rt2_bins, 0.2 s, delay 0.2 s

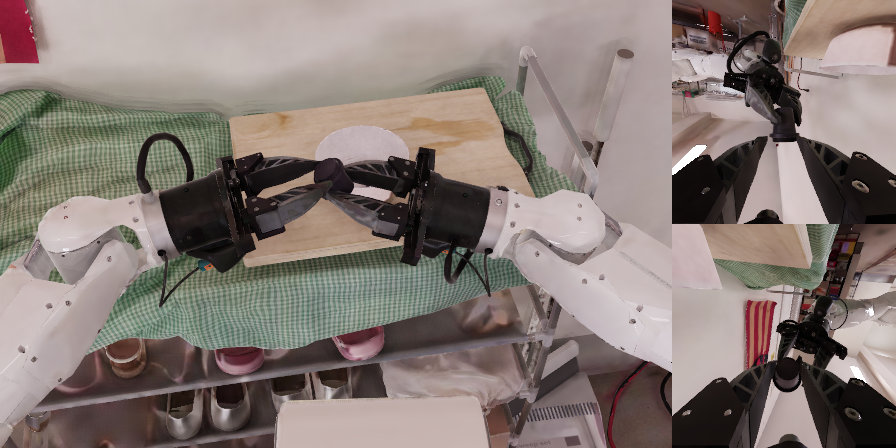R 476 17 445, 17 97 20, -97 19 -13, 28. L 473 50 464, 25 -95 17, 96 23 -13, 43. Camera -159 28 1083, 67 0 -74, -1 -100 -1

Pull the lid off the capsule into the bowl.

0 128 128 128 128 128 128 255 128 128 128 128 128 128 142
